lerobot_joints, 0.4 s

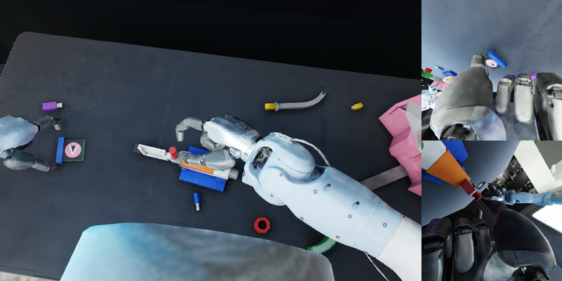R joints 55 -37 12 91 -85 -8 1, 416 56 116, -14 82 -55, -99 -15 2, 24, tips -52 -77 197, -48 -106 197, -27 -76 98, -7 -80 92, 11 -87 83. L joints 94 -75 -35 90 -94 -7 0, 425 373 37, 2 -16 -99, 100 10 1, 80, tips -60 52 199, -61 146 199, -22 76 100, -3 78 94, 16 85 83. Camera 201 -15 773, 33 2 -94, 5 -100 0
{"right_j1.pos": 55.4, "right_j2.pos": -37.4, "right_j3.pos": 12.2, "right_j4.pos": 91.4, "right_j5.pos": -84.7, "right_j6.pos": -8.1, "right_j7.pos": 1.5, "right_grip.pos": 25, "right_thumb_x.pos": -52.1, "right_thumb_y.pos": -76.9, "right_thumb_z.pos": 196.6, "right_index_x.pos": -48.2, "right_index_y.pos": -105.7, "right_index_z.pos": 196.5, "right_middle_x.pos": -27.3, "right_middle_y.pos": -75.6, "right_middle_z.pos": 98.1, "right_ring_x.pos": -7.1, "right_ring_y.pos": -79.8, "right_ring_z.pos": 92.3, "right_little_x.pos": 10.6, "right_little_y.pos": -87.4, "right_little_z.pos": 83.4, "left_j1.pos": 93.6, "left_j2.pos": -74.7, "left_j3.pos": -35.0, "left_j4.pos": 89.8, "left_j5.pos": -93.6, "left_j6.pos": -7.2, "left_j7.pos": -0.3, "left_grip.pos": 83, "left_thumb_x.pos": -59.5, "left_thumb_y.pos": 52.1, "left_thumb_z.pos": 199.4, "left_index_x.pos": -61.1, "left_index_y.pos": 146.0, "left_index_z.pos": 199.3, "left_middle_x.pos": -22.1, "left_middle_y.pos": 75.8, "left_middle_z.pos": 99.6, "left_ring_x.pos": -2.7, "left_ring_y.pos": 77.8, "left_ring_z.pos": 94.5, "left_little_x.pos": 15.8, "left_little_y.pos": 84.7, "left_little_z.pos": 83.4}

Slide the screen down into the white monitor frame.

{"right_j1.pos": 55.4, "right_j2.pos": -37.4, "right_j3.pos": 12.2, "right_j4.pos": 91.4, "right_j5.pos": -84.7, "right_j6.pos": -8.1, "right_j7.pos": 1.5, "right_grip.pos": 27, "right_thumb_x.pos": -52.1, "right_thumb_y.pos": -77.0, "right_thumb_z.pos": 196.6, "right_index_x.pos": -47.8, "right_index_y.pos": -104.8, "right_index_z.pos": 196.1, "right_middle_x.pos": -27.3, "right_middle_y.pos": -75.6, "right_middle_z.pos": 98.1, "right_ring_x.pos": -7.1, "right_ring_y.pos": -79.8, "right_ring_z.pos": 92.3, "right_little_x.pos": 10.6, "right_little_y.pos": -87.4, "right_little_z.pos": 83.4, "left_j1.pos": 90.2, "left_j2.pos": -70.9, "left_j3.pos": -35.7, "left_j4.pos": 85.7, "left_j5.pos": -92.0, "left_j6.pos": -10.8, "left_j7.pos": 0.5, "left_grip.pos": 68, "left_thumb_x.pos": -57.9, "left_thumb_y.pos": 55.9, "left_thumb_z.pos": 199.7, "left_index_x.pos": -59.7, "left_index_y.pos": 143.3, "left_index_z.pos": 199.7, "left_middle_x.pos": -22.1, "left_middle_y.pos": 75.8, "left_middle_z.pos": 99.6, "left_ring_x.pos": -2.7, "left_ring_y.pos": 77.8, "left_ring_z.pos": 94.4, "left_little_x.pos": 15.7, "left_little_y.pos": 84.7, "left_little_z.pos": 83.4}
